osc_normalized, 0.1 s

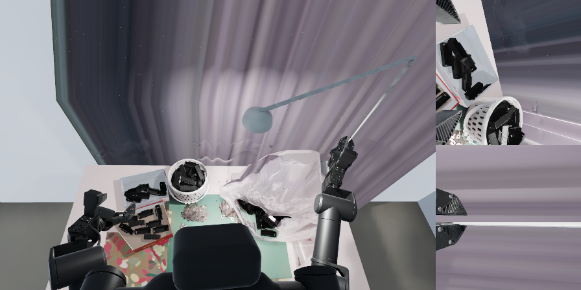R 606 -595 287, 86 -52 -3, -52 -86 1, 12. L 378 319 225, 79 -24 -56, -29 -96 0, 108. Camera -23 13 1131, 58 -5 -81, -2 -100 5

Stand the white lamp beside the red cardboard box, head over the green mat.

[-0.001, 0.001, 0.014, 0.000, 0.000, 0.000, 1.00, 0.000, 0.000, 0.000, 0.000, 0.000, 0.000, -1.00]
